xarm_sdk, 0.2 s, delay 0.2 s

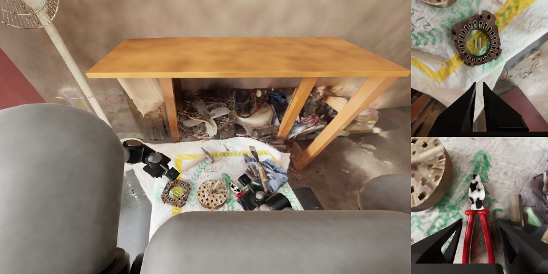R 382 -129 15, 43 30 -85, 57 -82 0, 70. L 439 259 125, 1 0 -100, -82 58 -1, 13. Base. Camera 62 60 761, 70 -1 -72, -1 -100 0
right.set_servo_cartesian([382.2, -128.9, 15.2, 179.7, -31.6, 34.9])
right.set_gripper_position(657)
left.set_servo_cartesian([439.2, 258.5, 125.1, -179.5, 0.3, -125.2])
left.set_gripper_position(127)
base.move(0.0, 0.0, 0.0)

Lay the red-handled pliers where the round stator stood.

right.set_servo_cartesian([383.5, -125.6, 16.2, 180.0, -32.1, 35.2])
right.set_gripper_position(285)
left.set_servo_cartesian([439.1, 258.5, 125.0, -179.4, 0.3, -125.2])
